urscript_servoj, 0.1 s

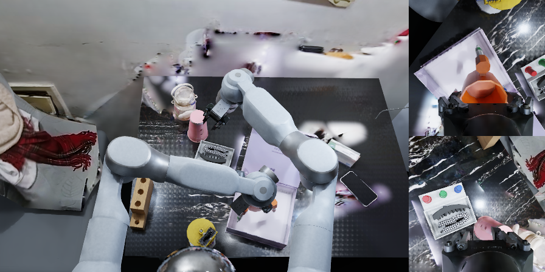R joints 23 79 -71 46 9 24 -66, 659 -14 190, 8 30 -95, 55 78 29, 33. L joints -22 -89 73 -93 29 -35 68, 388 -184 168, 23 -13 -97, 72 68 8, 84. Camera -31 -5 1344, 49 0 -87, 3 -100 1
servoj([0.3965, 1.3862, -1.2347, 0.8044, 0.1542, 0.4236, -1.1578]) # right
rq_move(172) # right
servoj([-0.3900, -1.5604, 1.2681, -1.6307, 0.5003, -0.6172, 1.1943]) # left
rq_move(44) # left

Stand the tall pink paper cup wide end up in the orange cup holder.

rq_move(170) # right
servoj([-0.3518, -1.5712, 1.3077, -1.6115, 0.5548, -0.6016, 1.1502]) # left
rq_move(147) # left
